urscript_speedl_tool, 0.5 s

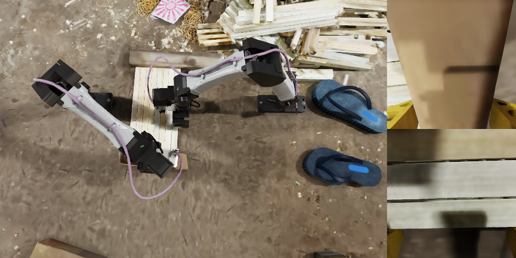R -39 860 269, -6 100 0, 3 1 100, 94. L -145 832 72, 1 100 -7, -8 -7 -99, 57. Camera 873, 1 97 22, 100 -1 0

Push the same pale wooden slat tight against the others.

speedl(in_tool([0.001, 0.000, 0.000, 0.00, 0.01, 0.00]), a=5) # right
rq_move(0) # right
speedl(in_tool([0.004, 0.052, 0.013, 0.01, 0.00, -0.01]), a=5) # left
rq_move(208) # left
